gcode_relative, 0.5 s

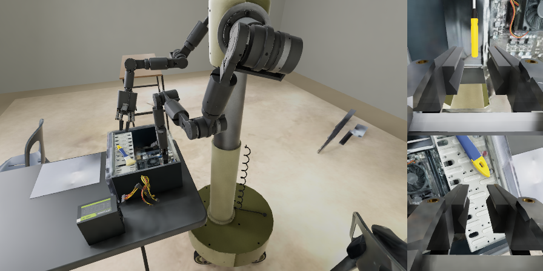R 609 -88 257, 19 36 -91, 98 0 20, 19. L 380 63 153, 0 0 -100, 30 -95 0, 26. Base. Camera 204 899 876, -2 -82 -56, -100 3 0

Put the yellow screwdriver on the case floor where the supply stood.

T1 G91 G1 X0.0 Y0.0 Z0.0 A0.0 B0.0 C0.0 S19.6
T2 G91 G1 X0.3 Y1.7 Z25.1 A0.1 B0.0 C0.1 S27.4
